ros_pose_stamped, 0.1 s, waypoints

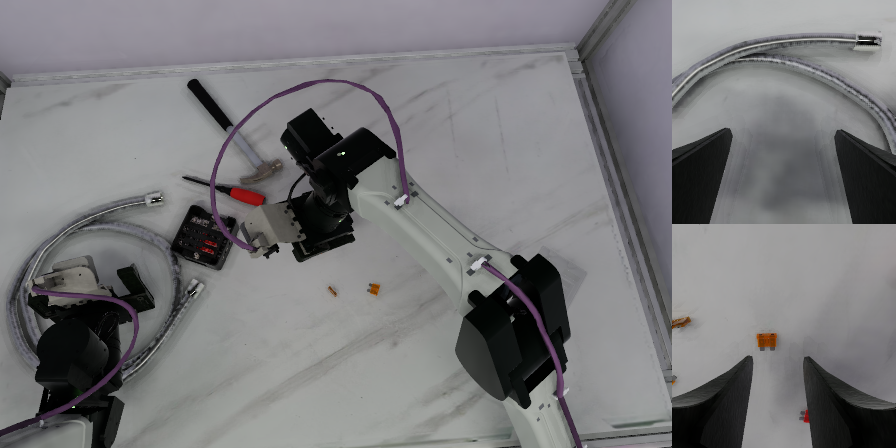R 386 -10 50, -12 40 -91, 92 40 5, 42. L 346 329 46, 94 23 -26, 22 -97 -8, 84. Camera 142 -10 763, 34 -4 -94, -8 -100 1
right_pose: {position: {x: 0.3861, y: -0.0104, z: 0.0495}, orientation: {x: -0.532, y: -0.820, z: -0.137, w: 0.161}}
right_gripper: {position: 0.0420}
left_pose: {position: {x: 0.3464, y: 0.3286, z: 0.0456}, orientation: {x: -0.791, y: -0.066, z: -0.601, w: 0.098}}
left_gripper: {position: 0.0842}

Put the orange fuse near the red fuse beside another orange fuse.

right_pose: {position: {x: 0.3804, y: -0.0084, z: 0.0363}, orientation: {x: -0.529, y: -0.820, z: -0.140, w: 0.168}}
right_gripper: {position: 0.0423}
left_pose: {position: {x: 0.3466, y: 0.3286, z: 0.0459}, orientation: {x: -0.791, y: -0.066, z: -0.601, w: 0.098}}
